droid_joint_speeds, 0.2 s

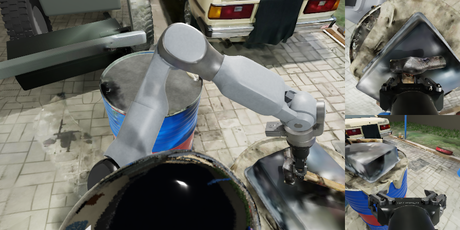R joints -143 49 112 120 55 -31 -49, 297 -474 168, 77 30 -57, 36 -93 -1, 102. L joints 118 66 -76 -93 62 -44 -10, 533 -2 166, 20 -34 -92, 84 54 -1, 32. Camera -20 -39 866, 37 54 -75, 83 -56 0

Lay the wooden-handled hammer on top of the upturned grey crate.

[0.00, 0.00, 0.00, 0.00, 0.00, 0.00, 0.00, 0.00, 0.18, 0.18, 0.02, 0.15, 0.19, 0.15, -0.15, 1.00]
